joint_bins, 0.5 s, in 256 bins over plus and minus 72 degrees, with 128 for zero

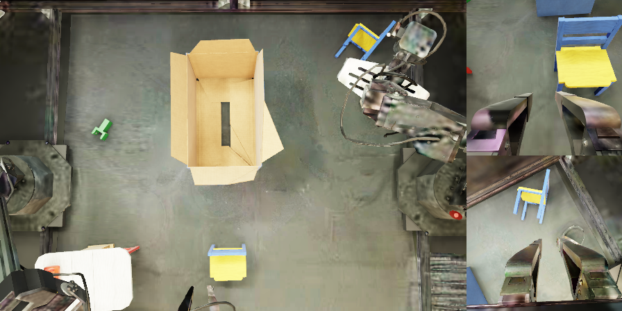R joints -26 -14 39 -38 67 106, 224 -279 147, 53 -23 -82, -41 -91 -2, 20. L joints -44 51 -35 36 110 -132, -217 66 70, 78 2 -62, 0 -100 -2, 27. Camera -11 -10 848, 10 1 -99, 1 -100 -1

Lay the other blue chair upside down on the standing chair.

114 146 119 130 124 132 135 126 103 150 117 121 131 134
